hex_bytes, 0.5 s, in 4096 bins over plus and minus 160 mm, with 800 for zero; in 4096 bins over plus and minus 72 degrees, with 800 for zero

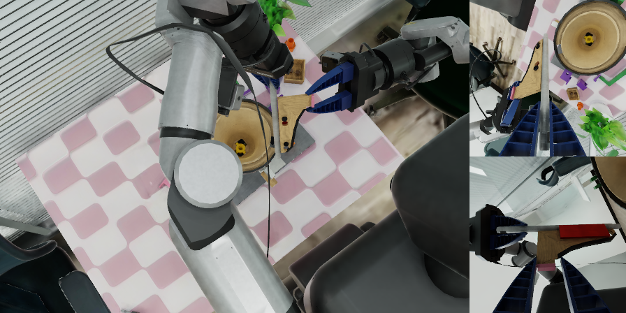R 151 802 317, -86 -19 -46, 12 82 -56, 34. L 71 766 340, 38 92 -12, -84 39 39, 12. Camera 1120, 0 97 25, 100 0 0

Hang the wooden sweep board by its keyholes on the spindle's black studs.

7FA7FE63D8037FB802AAF800800800800800800FFF
